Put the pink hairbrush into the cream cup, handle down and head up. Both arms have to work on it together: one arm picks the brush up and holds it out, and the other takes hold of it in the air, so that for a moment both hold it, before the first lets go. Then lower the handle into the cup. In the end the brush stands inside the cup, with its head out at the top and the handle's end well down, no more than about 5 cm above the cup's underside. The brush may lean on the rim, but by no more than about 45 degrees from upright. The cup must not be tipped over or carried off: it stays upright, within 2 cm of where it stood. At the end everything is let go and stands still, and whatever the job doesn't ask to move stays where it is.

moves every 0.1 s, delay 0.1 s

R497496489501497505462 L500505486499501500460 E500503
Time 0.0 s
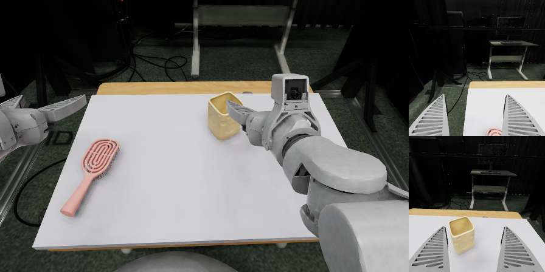C550 R533593358495544589600499507119e532572200 L420590354497542591600500503119e416572196 E500536

R494492478501494511461 L501510471497503499460
R497496475500495511482 L500514468496503499477
R492497476500495510500 L499515468496503499500
R486496476500494511500 L501516466496503499500
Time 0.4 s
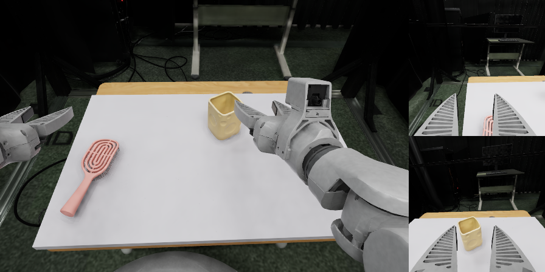C550 R530589351482542589598512514079e534575196 L420592344500545590600500500075e414574189 E500536

R486496477500494511500 L500517465496503499500
R482497478501494511500 L500518465496503499500
R479497478501494512500 L499519464496503499500
R478496479501494512500 L500519465496504499500
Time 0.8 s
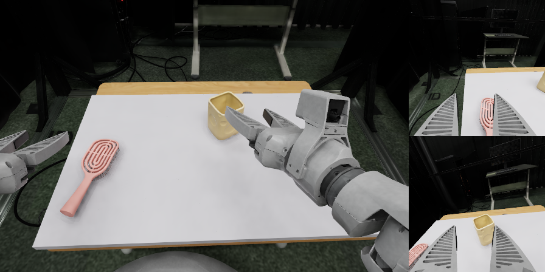C550 R524586342468537587593528522080e535577191 L420598331505549587600498496075e411577179 E500536

R477496481501494511500 L500521465495504499500
R474497482500494511500 L500521465495504499500
R475496483500494512500 L501521466495503499500
R474496485501494512500 L501523467495504499500
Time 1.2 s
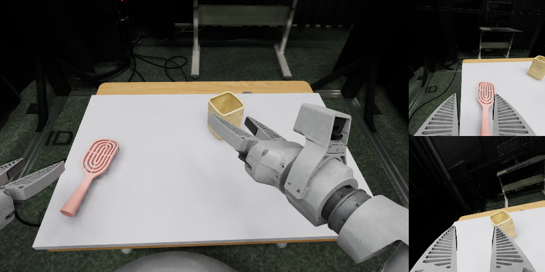C550 R514584334455530584585542531080e533578186 L421605318510553584600496491075e407578169 E500536

R473498486501494512500 L502525468494505498500
R474498487501494512500 L500525469494505499500
R472498489501493513500 L503527479493506499500
R471497491501493514500 L504527489492507498500
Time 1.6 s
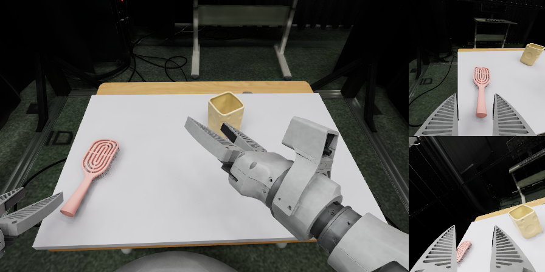C550 R502581328442520579573556539080e531578183 L422614306517559579599493484075e403578161 E500536

R479499493500495510500 L502520495494505498500
R483499496500495509500 L499507500
R483498498501495510500
R486497501501496509500 L501498501
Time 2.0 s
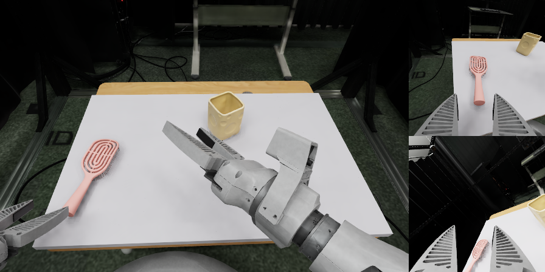C550 R493581325433510574560566545080e529578183 L423621304522564574597490480075e399576162 E500536

R489496501501497508500e504500503 L502498501
R495496501501498505500e506501501 L502499500
R495499502501498503500 Le495497501
R493497503501497505500 Le494497501
